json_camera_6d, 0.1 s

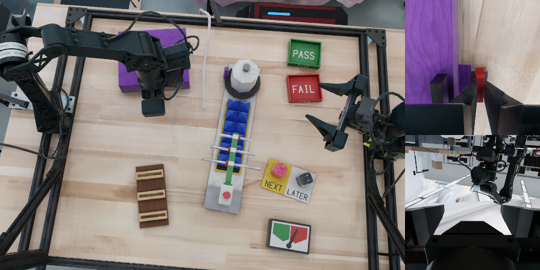R 272 -80 822, -92 -39 7, -40 90 -17, 80. L -138 -121 988, -1 27 96, 11 96 -26, 7. Camera 964, 0 -26 -97
{"right": {"position": [0.272, -0.080, 0.822], "rotation": [-0.005, 0.180, 0.984, -0.397, 0.903, -0.167], "gripper": 0.080}, "left": {"position": [-0.138, -0.121, 0.988], "rotation": [0.994, -0.098, 0.042, 0.106, 0.959, -0.265], "gripper": 0.007}}

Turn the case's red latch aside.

{"right": {"position": [0.272, -0.080, 0.822], "rotation": [-0.006, 0.180, 0.984, -0.396, 0.903, -0.167], "gripper": 0.080}, "left": {"position": [-0.138, -0.121, 0.987], "rotation": [0.994, -0.099, 0.043, 0.107, 0.958, -0.267], "gripper": 0.019}}
